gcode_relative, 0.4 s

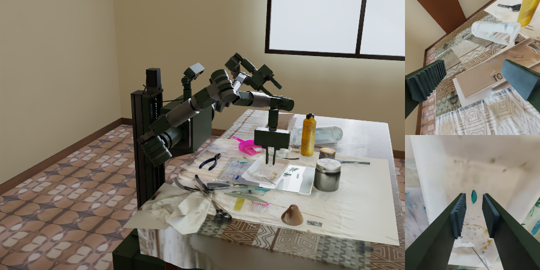R 509 -62 34, 0 0 -100, 100 2 0, 24. L 418 471 228, 77 -1 -63, -33 -86 -38, 86. Base. Head 0 40. Camera 816 -1811 799, -32 88 -34, 94 34 0

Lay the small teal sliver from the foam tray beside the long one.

T1 G91 G1 X0.1 Y1.5 Z-3.7 A0.0 B0.0 C0.0 S23.6
